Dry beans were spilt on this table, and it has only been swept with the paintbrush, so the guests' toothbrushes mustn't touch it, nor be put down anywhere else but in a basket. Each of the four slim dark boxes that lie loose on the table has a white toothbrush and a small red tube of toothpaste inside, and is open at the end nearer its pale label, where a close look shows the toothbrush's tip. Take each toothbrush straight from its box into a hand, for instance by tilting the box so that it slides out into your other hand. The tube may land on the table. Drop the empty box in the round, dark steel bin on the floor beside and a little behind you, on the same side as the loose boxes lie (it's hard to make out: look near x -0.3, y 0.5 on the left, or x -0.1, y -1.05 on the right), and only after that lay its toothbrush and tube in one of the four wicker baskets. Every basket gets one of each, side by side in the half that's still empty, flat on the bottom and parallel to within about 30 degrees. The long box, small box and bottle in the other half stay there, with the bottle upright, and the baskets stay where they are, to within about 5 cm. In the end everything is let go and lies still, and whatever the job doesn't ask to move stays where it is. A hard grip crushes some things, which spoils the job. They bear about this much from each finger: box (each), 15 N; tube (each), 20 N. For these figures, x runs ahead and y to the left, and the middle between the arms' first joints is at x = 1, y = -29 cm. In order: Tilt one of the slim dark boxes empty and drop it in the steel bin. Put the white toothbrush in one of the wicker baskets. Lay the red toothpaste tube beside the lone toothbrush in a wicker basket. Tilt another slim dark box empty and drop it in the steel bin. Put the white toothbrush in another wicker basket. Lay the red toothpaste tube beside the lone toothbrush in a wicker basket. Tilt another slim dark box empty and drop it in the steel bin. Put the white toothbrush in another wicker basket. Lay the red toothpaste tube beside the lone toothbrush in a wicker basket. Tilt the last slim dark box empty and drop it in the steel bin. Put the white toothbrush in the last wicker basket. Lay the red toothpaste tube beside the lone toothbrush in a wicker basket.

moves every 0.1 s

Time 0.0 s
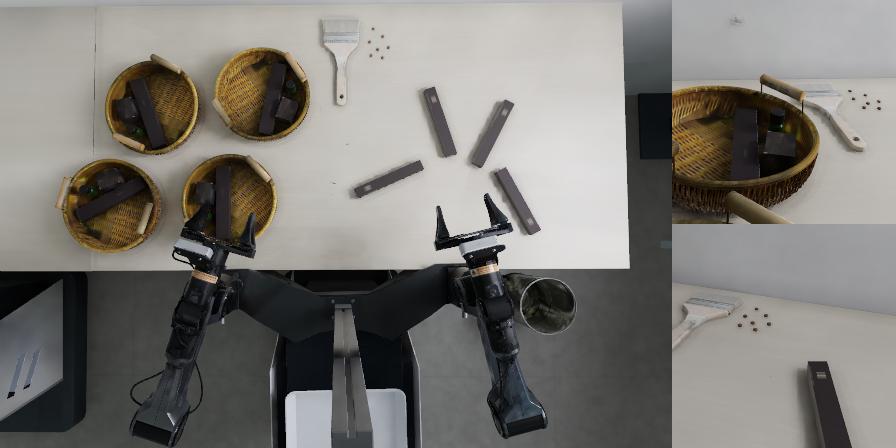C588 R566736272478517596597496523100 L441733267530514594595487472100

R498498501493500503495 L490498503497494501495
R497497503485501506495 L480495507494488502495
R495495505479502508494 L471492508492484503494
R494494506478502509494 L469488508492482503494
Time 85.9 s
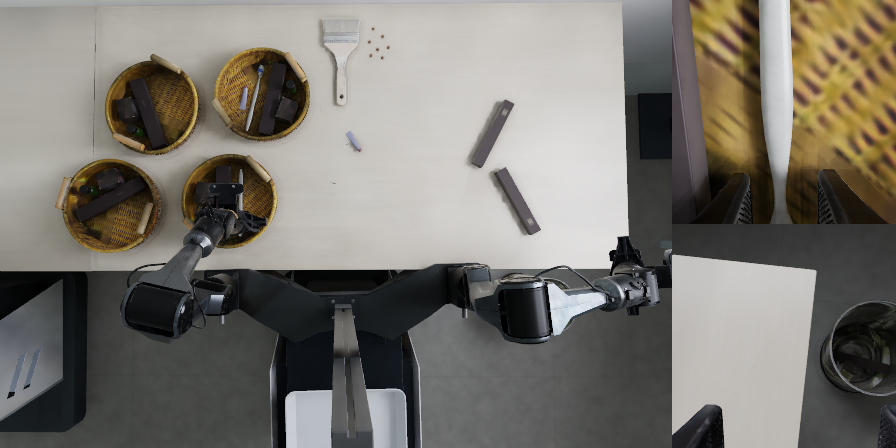C588 R661749233547588506510501401056 L436783263500600506600500499024

R497503523501494503500 L500471499
R494504531501492505500 L500459500
R492507533500491506500 L501454503
R491509532500492507500 L501453503
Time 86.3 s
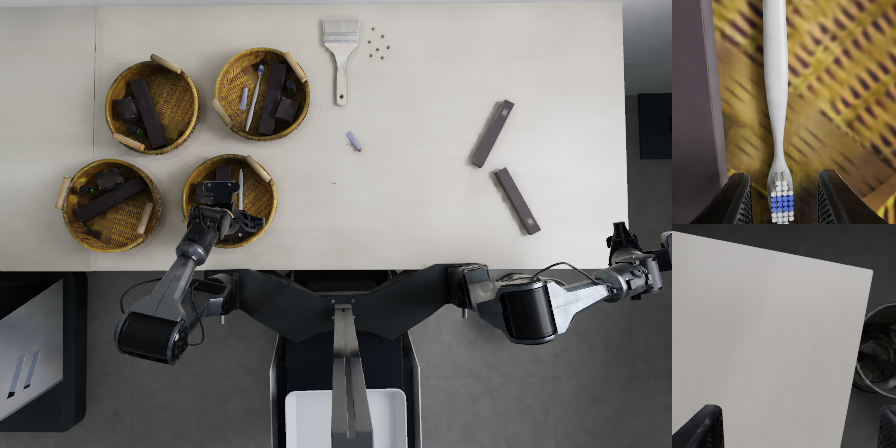C588 R659748243543590511520502402056 L436772263501600505600499499024

R490510532500492507500 L500453502
R489510531499492506500 L505456508501498500500
R487510531499492506500 L510459515501497500500
R486509531499492506500 L517467524502495499500
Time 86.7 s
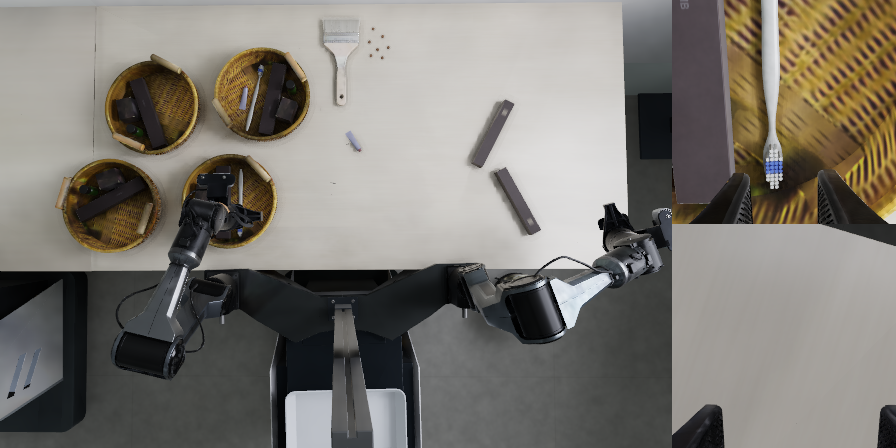C588 R655750254537592515530504405056 L437758266501600506600499501024

R485509530498492506500 L523474528502494499500
R484509529498491506500 L528483531501493498500
R483509528498491506500 L531487532501493498500
R483509526497491506500 L533491531502493498500
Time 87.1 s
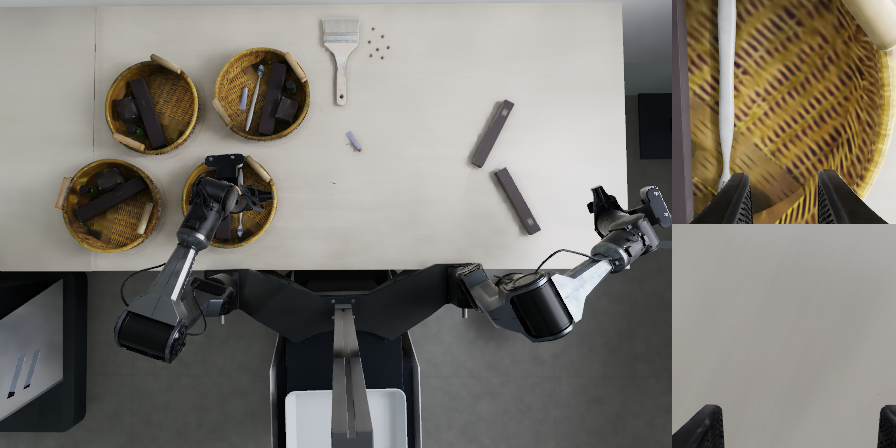C588 R650751264530594518540505409056 L446753276502600507600498507024

R482509526497492506500 L535492530502493498500
R480509526497492506500 L537494528502493497500
R479509526496492506500 L538495528502493497500
R478509525496492506500 L540497526502493497500
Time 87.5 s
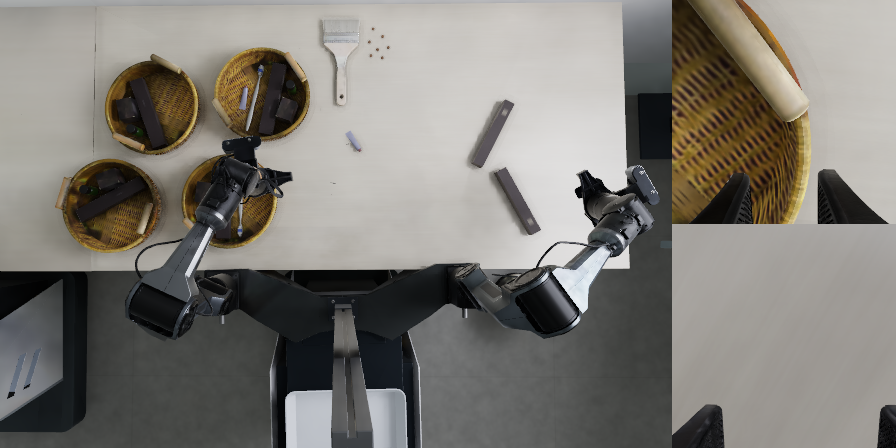C588 R643753274523595519550505413056 L456753284502600508599496514024

R477509523496492506500 L541497525502493497500
R477509522496491505500 L542499523502493496500
R476509521495491505500 L543499522502493496500
R475509521495492505500 L544501520501493496500
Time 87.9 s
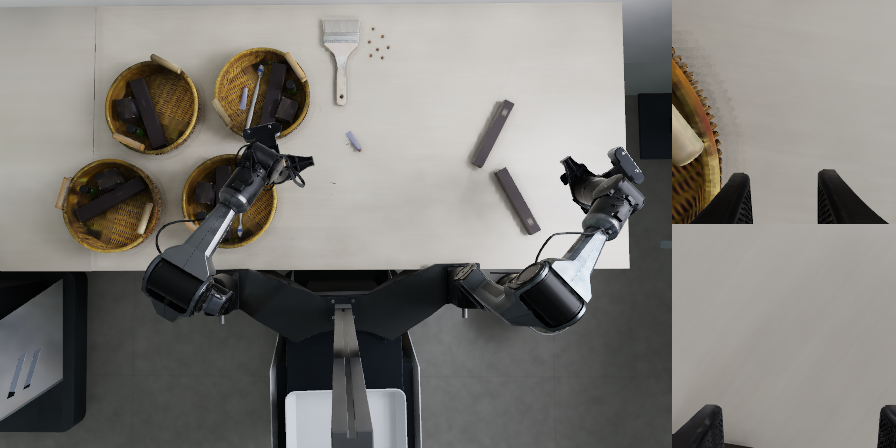C588 R635754282517597519559505419056 L468754291504600509598495521024

R474509520495492505500 L546502520501493496500
R473508518495492504500 L546503519501492495500
R473508517494491504500 L546503518501492495500
R472508516494491504500 L545504518501491495500
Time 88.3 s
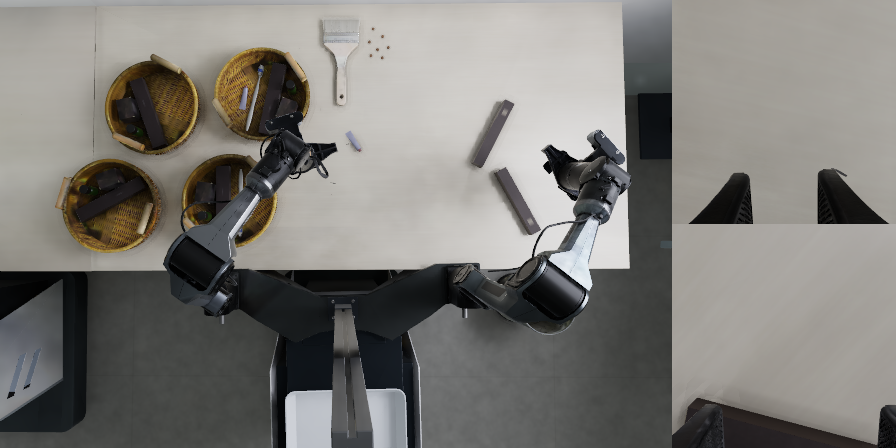C588 R626755289511598517567505426056 L481756298506599510596492528024

R472509515494491504500 L545505519501490495500
R471509514494492503500 L544507519501489495500
R471509513494492503500 L543508520500489495500
R472508511494492503500 L539508519500489495500
